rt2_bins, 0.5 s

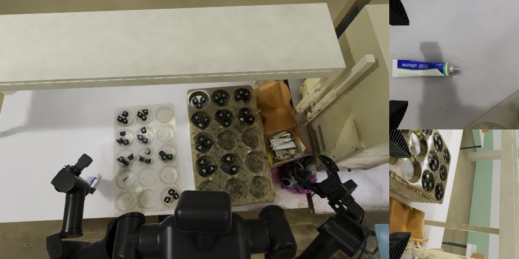R 268 -436 389, 89 38 -26, 39 -92 3, 105. L 265 584 53, 0 0 -100, -58 -81 0, 105. Camera 35 26 1406, 35 -2 -94, -5 -100 0

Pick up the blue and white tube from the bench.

0 128 128 128 128 128 128 0 123 125 118 128 128 129 134
